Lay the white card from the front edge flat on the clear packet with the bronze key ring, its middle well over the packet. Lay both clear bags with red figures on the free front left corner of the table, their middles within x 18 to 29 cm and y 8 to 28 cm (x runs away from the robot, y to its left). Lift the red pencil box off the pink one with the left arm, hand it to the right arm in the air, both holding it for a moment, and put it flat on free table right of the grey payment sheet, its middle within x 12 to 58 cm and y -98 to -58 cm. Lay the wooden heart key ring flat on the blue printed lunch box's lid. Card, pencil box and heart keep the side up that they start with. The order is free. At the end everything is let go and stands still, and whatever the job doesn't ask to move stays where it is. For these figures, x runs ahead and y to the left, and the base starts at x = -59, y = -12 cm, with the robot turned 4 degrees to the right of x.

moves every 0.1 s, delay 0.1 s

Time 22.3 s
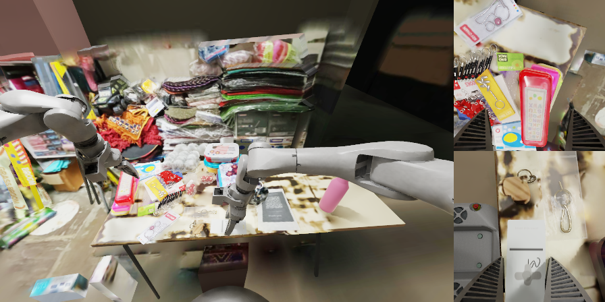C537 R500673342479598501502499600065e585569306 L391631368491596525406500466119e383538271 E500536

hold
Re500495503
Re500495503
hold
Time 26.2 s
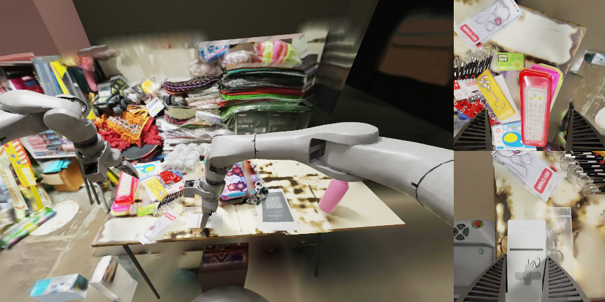C537 R471667351479598500499500600056e556562312 L391631368491596525406500466119e383538271 E500536

R486507531
R494509518
R497510506
R500509498
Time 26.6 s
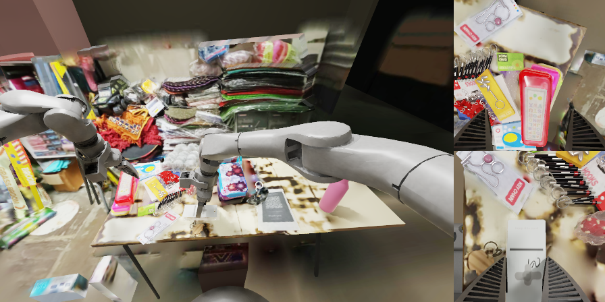C537 R468669358479598501499499600056e548562311 L391631368491596525406500466119e383538271 E500536

R501505498
R501503499
R501503499
R501503499
R501503499
R500502499
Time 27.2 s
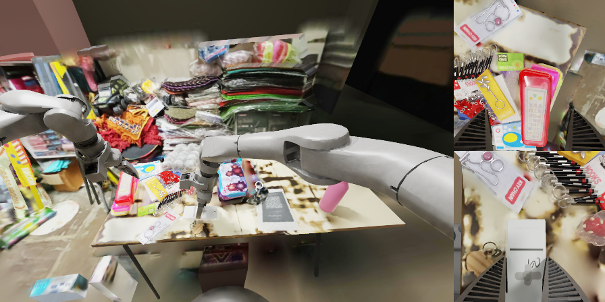C537 R469670357479598501498499600056e548562311 L391631368491596525406500466119e383538271 E500536

hold
hold
hold
R500500500500499500520
R500500500500499500520
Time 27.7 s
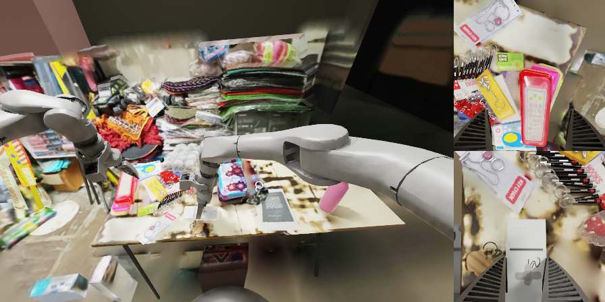C537 R469671357479598501498499600064e548562311 L391631368491596525406500466119e383538271 E500536

R500500501500500500512
hold
hold
hold
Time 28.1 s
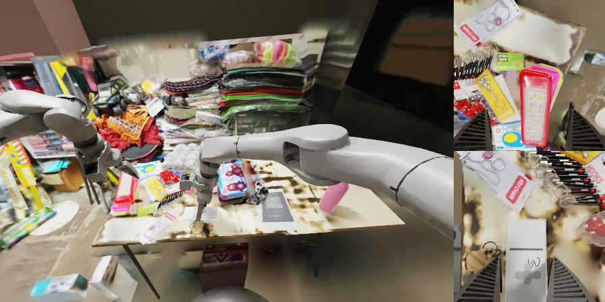C537 R469671357479598500498499600074e548562311 L391631368491596525406500466119e383538271 E500536

hold
R500492500
R500484500
R502477494500507500500
R503475486499514500500
R508486479499520499500
